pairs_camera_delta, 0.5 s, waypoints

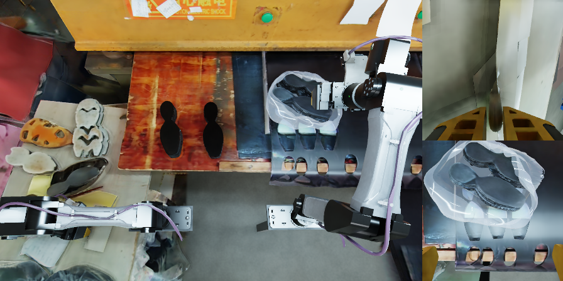R 331 -112 696, 2 -12 99, 100 -1 -2, 93. L -461 337 984, 65 38 66, 73 -9 -67, 8. Camera 1064, -2 -35 -94

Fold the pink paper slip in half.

R: position x=+0 y=+0 z=+0 | L: position x=+0 y=+0 z=+0 rotation rx=-0.1 ry=+0.0 rz=+0.0 grip=+16
